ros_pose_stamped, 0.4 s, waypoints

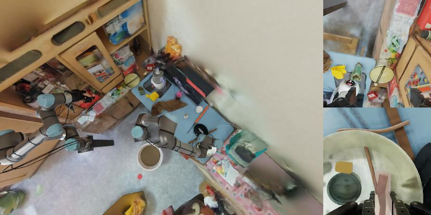R -225 -987 56, 2 -3 -100, 100 -8 2, 25. L 336 -24 499, 38 -39 -84, 71 70 0, 87. Camera -124 -517 1425, 26 -5 -96, -19 -98 0
right_pose: {position: {x: -0.2253, y: -0.9874, z: 0.0564}, orientation: {x: 0.737, y: 0.676, z: -0.005, w: 0.019}}
right_gripper: {position: 0.0251}
left_pose: {position: {x: 0.3355, y: -0.0237, z: 0.4991}, orientation: {x: 0.369, y: 0.886, z: -0.110, w: 0.260}}
left_gripper: {position: 0.0871}

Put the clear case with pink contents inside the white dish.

right_pose: {position: {x: -0.2268, y: -0.9864, z: 0.0533}, orientation: {x: 0.737, y: 0.675, z: -0.005, w: 0.019}}
right_gripper: {position: 0.0357}
left_pose: {position: {x: 0.3356, y: -0.0236, z: 0.4990}, orientation: {x: 0.369, y: 0.886, z: -0.110, w: 0.260}}
left_gripper: {position: 0.0876}
